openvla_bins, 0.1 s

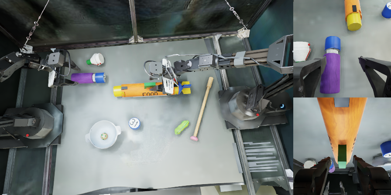R 21 -59 804, -68 25 69, 4 95 -31, 44. L -311 -97 791, 73 20 66, 3 95 -32, 60. Camera 835, -1 -32 -95

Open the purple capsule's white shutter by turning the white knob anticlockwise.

128 128 128 128 128 128 182 121 127 131 128 132 129 255
